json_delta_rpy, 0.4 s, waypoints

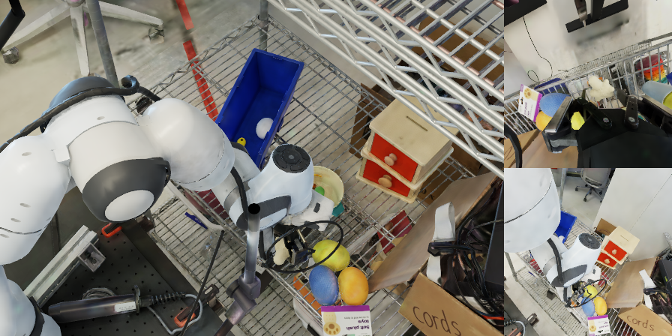R 560 -120 40, -1 -2 -100, 25 97 -3, 74. Camera 84 -610 1439, 33 42 -85, 79 -61 0

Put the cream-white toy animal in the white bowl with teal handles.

{"arm": {"position": {"x": 7.2, "y": -0.5, "z": -20.0}, "rotation": {"roll": -0.2, "pitch": 0.2, "yaw": -0.3}, "grip": 0.85}}
